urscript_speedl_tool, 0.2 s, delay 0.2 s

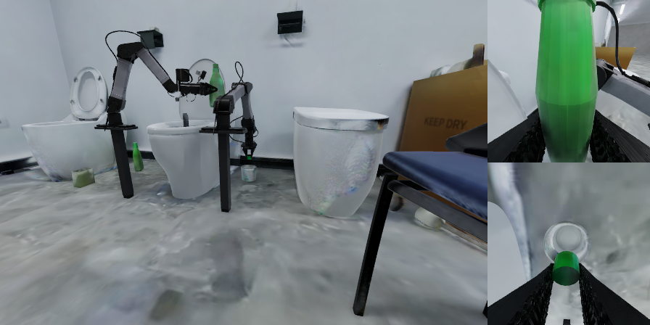R 38 346 1368, 2 98 17, 96 3 -27, 35. L -166 -89 1225, 97 3 23, 23 0 -97, 46. Camera 527, 0 28 96, 100 0 0

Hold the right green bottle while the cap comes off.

speedl(in_tool([-0.001, -0.003, 0.028, -0.01, -0.02, -0.01]), a=5) # right
rq_move(255) # right
speedl(in_tool([0.000, 0.000, 0.000, 0.00, 0.00, 0.00]), a=5) # left
rq_move(248) # left
